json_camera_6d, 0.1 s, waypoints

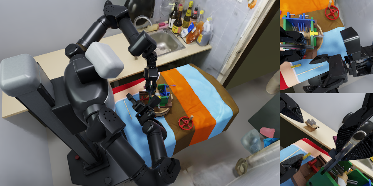R -45 23 1161, -33 -48 81, 66 50 56, 92. L 70 -13 1113, 2 77 64, -100 5 -2, 10. Camera 1146, 0 -57 -82
{"right": {"position": [-0.045, 0.023, 1.161], "rotation": [0.679, -0.719, -0.147, 0.655, 0.503, 0.564], "gripper": 0.092}, "left": {"position": [0.070, -0.013, 1.113], "rotation": [0.044, 0.641, -0.766, -0.999, 0.047, -0.018], "gripper": 0.010}}

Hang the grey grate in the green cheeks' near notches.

{"right": {"position": [-0.045, 0.023, 1.161], "rotation": [0.677, -0.721, -0.147, 0.656, 0.502, 0.564], "gripper": 0.092}, "left": {"position": [0.070, -0.004, 1.126], "rotation": [0.047, 0.640, -0.767, -0.999, 0.049, -0.020], "gripper": 0.000}}
